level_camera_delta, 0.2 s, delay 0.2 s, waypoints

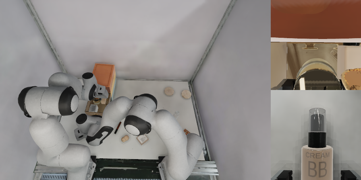R -303 1154 377, 0 100 -1, -86 0 -51, 61. L -283 1054 631, 1 100 -1, 100 -1 -8, 54. Camera 1181, 2 83 56, 100 -2 0

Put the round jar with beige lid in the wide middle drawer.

R500500500500501500502 L498500499499500500495
